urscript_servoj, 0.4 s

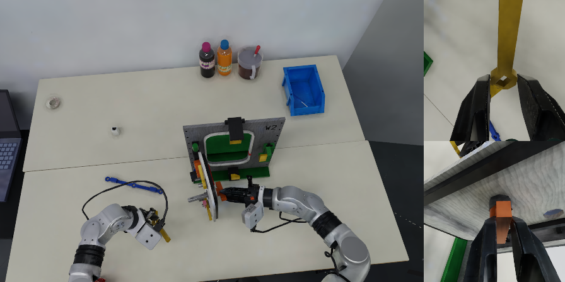R joints -64 -59 62 13 14 -41 23, 325 -14 186, 24 94 -25, 49 10 87, 11. L joints -66 76 -65 20 -5 -44 -60, 292 194 88, 13 -38 -92, -64 68 -37, 23. Camera 79 22 1017, 44 -2 -90, -8 -100 -2
servoj([-1.1148, -1.0347, 1.0897, 0.2295, 0.2456, -0.7105, 0.3956]) # right
rq_move(222) # right
servoj([-1.1469, 1.3330, -1.1331, 0.3433, -0.0794, -0.7697, -1.0541]) # left
rq_move(185) # left

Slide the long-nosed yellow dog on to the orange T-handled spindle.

rq_move(255) # right
servoj([-1.1046, 1.3057, -1.1125, 0.4557, -0.4333, -0.7812, -1.1190]) # left
rq_move(225) # left
